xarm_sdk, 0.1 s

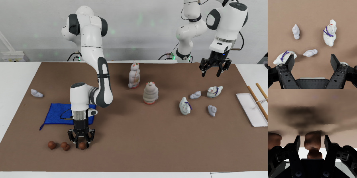R 790 -305 16, 67 -1 -75, 0 100 -1, 56. L 492 395 261, 25 0 -97, -1 -100 0, 79. Camera 1036 -40 875, -59 2 -80, 1 100 2
right.set_servo_cartesian([789.9, -305.2, 16.0, -179.1, 41.8, -179.5])
right.set_gripper_position(541)
left.set_servo_cartesian([492.0, 395.1, 261.2, -180.0, -14.5, -0.4])
left.set_gripper_position(764)

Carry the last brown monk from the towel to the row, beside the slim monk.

right.set_servo_cartesian([775.4, -311.2, 57.4, -179.8, 41.3, -179.9])
right.set_gripper_position(542)
left.set_servo_cartesian([492.1, 395.2, 261.1, -180.0, -14.5, -0.4])
left.set_gripper_position(761)
